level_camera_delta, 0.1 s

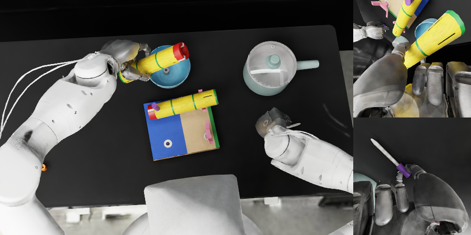R 311 1273 302, 44 89 11, 25 0 -97, 16, tips -52 -79 195, -48 -103 194, -30 -76 98, -10 -80 92, 9 -86 81. L -90 1071 445, 44 90 -1, -8 5 100, 45, tips -49 69 195, -50 126 196, -25 80 96, -5 82 91, 13 87 82. Camera 1283, 0 96 26, 100 0 0

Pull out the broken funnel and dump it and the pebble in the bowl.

R500489500500500500501t500500500 L500500500500500500491i500500500m500500500
